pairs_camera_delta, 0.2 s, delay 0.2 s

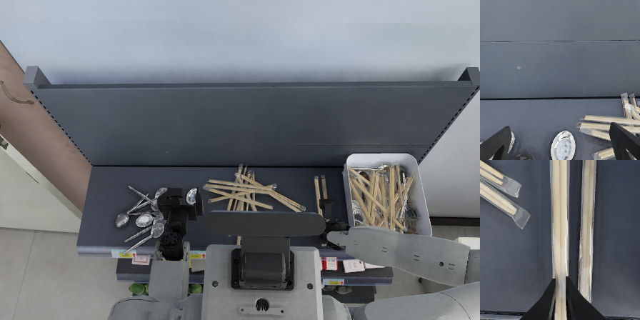R 272 234 1327, 1 11 99, 100 -3 -1, 9. L -178 99 1283, 5 -69 72, 100 1 -6, 89. Camera 1330, -2 -46 -89

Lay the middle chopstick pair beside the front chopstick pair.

R: position x=+9 y=+2 z=+12 rotation rx=+0.5 ry=+0.5 rz=+0.9 grip=-9
